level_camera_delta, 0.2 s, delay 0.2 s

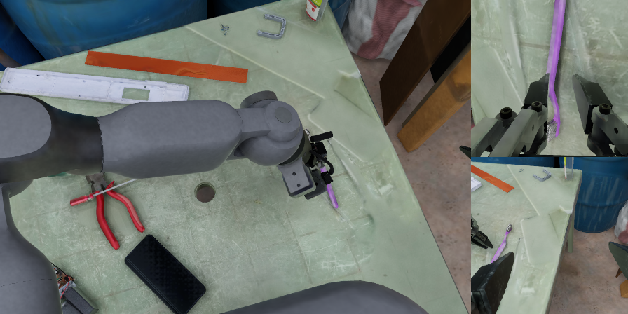R 403 673 296, -47 60 65, 81 -2 59, 88. L 166 877 306, 40 91 12, -86 42 -30, 23. Camera 916, 0 94 35, 100 0 0

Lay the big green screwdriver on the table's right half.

L404456497487473504506
